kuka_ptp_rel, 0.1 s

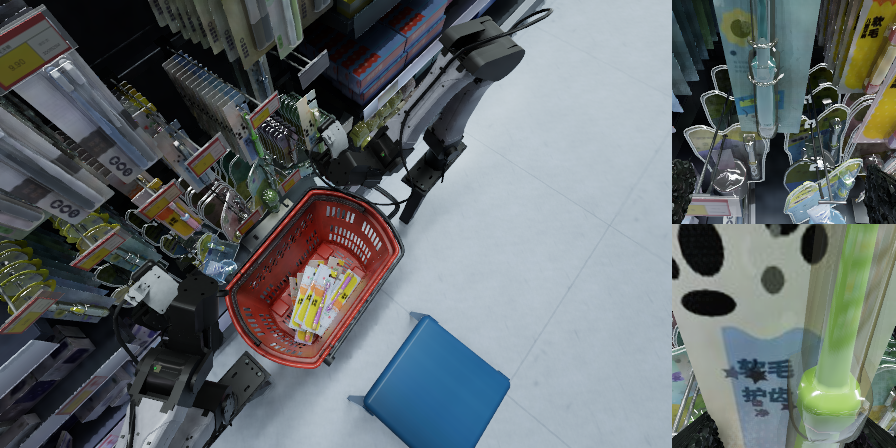R joints 72 87 32 8 64 45, 239 -170 527, 95 -1 -32, -2 -100 -1, 52. L joints -61 42 30 -31 -52 -36, 218 284 605, 91 -1 -42, -1 -100 0, 83. Camera -117 162 1239, 24 -27 -93, -75 -66 0

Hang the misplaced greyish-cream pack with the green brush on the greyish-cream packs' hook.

R: PTP_REL {A1 0.66, A2 2.40, A3 2.86, A4 -1.15, A5 -0.63, A6 0.34}
R: GRIP(11.5)
L: GRIP(84.4)
